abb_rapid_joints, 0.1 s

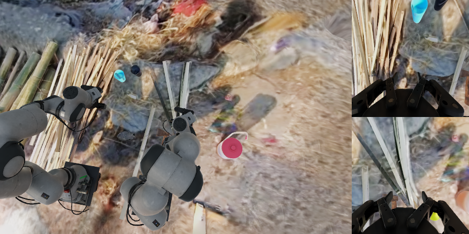R joints -37 23 12 -146 -58 181 35, 464 -356 214, 24 -2 -97, -7 -100 0, 89. L joints -23 6 15 -149 5 160 -14, 460 202 286, 10 5 -99, 2 -100 -5, 64. Camera 201 -361 1450, 23 4 -97, 17 -98 0
T_ROB_R: MoveAbsJ [-37.3,22.5,12.3,-145.6,-58.1,180.5,35.4], vmax, fine, tool0;
T_ROB_R: g_MoveTo 89.2;
T_ROB_L: MoveAbsJ [-22.8,6.1,15.4,-149.0,5.4,159.5,-13.9], vmax, fine, tool0;
T_ROB_L: g_MoveTo 64.3;

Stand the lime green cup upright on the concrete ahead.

T_ROB_R: MoveAbsJ [-44.2,19.9,15.1,-150.5,-56.2,179.4,29.4], vmax, fine, tool0;
T_ROB_L: g_MoveTo 64.1;
